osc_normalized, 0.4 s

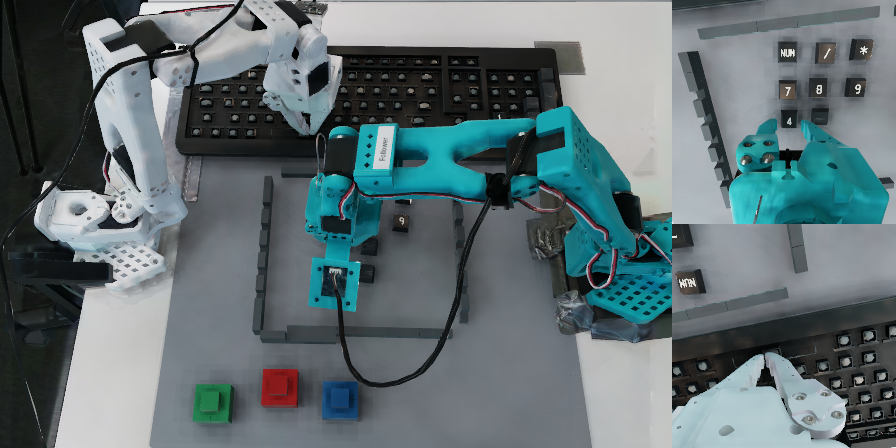R -147 -92 24, 0 0 -100, -15 -99 0, 0. L -14 -38 24, -2 0 -100, 5 100 0, 21. Camera 228 -9 582, -42 -5 -91, -8 100 -1

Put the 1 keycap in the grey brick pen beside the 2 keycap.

[0.000, 0.000, 0.000, 0.000, 0.000, 0.000, 1.00, -0.096, 0.101, 0.164, -0.010, 0.000, 0.033, 0.55]
